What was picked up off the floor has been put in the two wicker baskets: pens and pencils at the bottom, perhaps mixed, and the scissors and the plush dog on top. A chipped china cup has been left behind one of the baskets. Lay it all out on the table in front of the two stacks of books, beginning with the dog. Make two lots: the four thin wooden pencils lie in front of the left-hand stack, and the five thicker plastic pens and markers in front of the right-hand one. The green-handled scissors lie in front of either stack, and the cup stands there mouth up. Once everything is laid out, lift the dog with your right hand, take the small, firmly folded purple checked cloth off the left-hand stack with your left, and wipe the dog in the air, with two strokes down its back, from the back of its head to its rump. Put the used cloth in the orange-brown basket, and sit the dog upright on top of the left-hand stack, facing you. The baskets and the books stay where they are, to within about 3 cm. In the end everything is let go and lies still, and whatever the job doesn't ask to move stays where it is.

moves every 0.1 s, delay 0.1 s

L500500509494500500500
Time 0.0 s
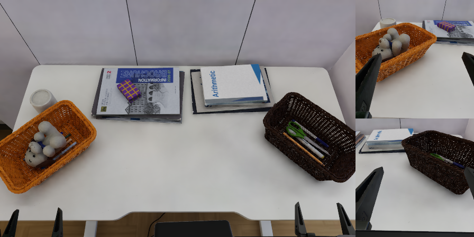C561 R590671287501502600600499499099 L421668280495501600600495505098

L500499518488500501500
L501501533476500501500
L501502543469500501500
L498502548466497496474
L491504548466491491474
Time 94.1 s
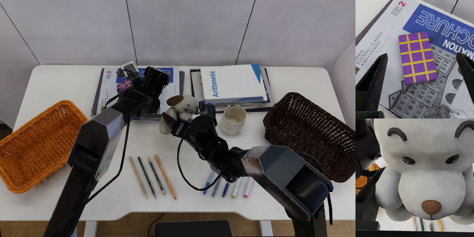C561 R501680353436537567559579513089 L460699392457554572585499552084

R515479498486486526490 L491528509
R515479498486486525490 L493519509
R515479499485485524490 L495515509
R514480498484483523490 L497508506500500500464
R514480499484482521490 L498505503500500500464
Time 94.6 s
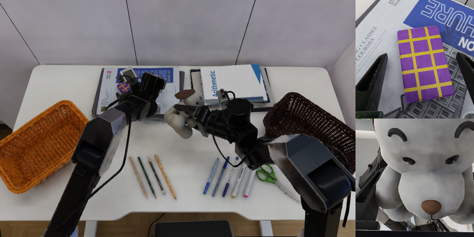C561 R505669349409520537521598499089 L458707395456554571585501553072

R514479500484480518490 L500500501500500499460
R514478500484478517490 L499499501500500499474
R512482502488482512490 L499500501500500500477
R509489503492487507490 L499500501500500500477
R505495502496493503490 L499491501500500499477
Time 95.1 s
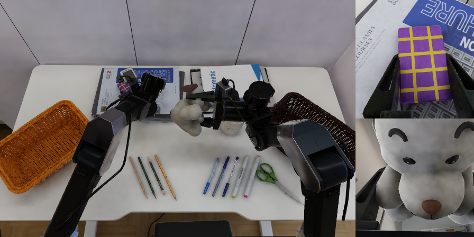C561 R509660347400501500501597474088 L458707395456554571585501552051

R503499503 L500481500
R503500502 L504470494
R503501502 L508460489
R503501502 L509465489
R502502501 L511474490
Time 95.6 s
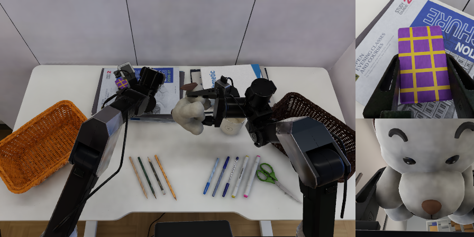C561 R510659348400500498501597474088 L459695392456556571585500553051

R501501501 L506488494
L503496497
L502499498
L502500498
L502501498
L502501499
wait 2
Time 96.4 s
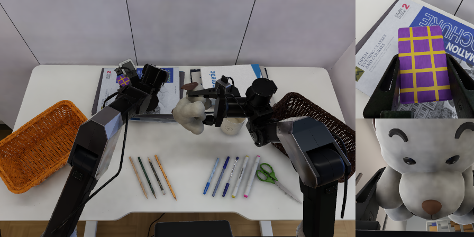C561 R510659348400500499501597474088 L460692391457555571585500552051

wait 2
L505497498502501492490
L510494496503503483490
L516488493504506474490
L518483492505506468490
L516482492504507467490
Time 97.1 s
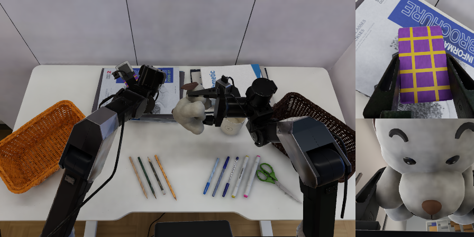C561 R510659348400500498501597474088 L469690388482561577583468545051

L515483492502508468490
L516484491501509468490
L517484491501511468490
L517484491500512468490
L516484492499512468490
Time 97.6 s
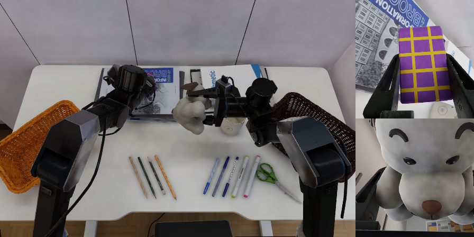C561 R510659348400500499501597474088 L480682384532555577557424530051

L517484492499513469490
L517484491499514470490
L518485491498516471490
L519485491498517472490
L521487490497520475490
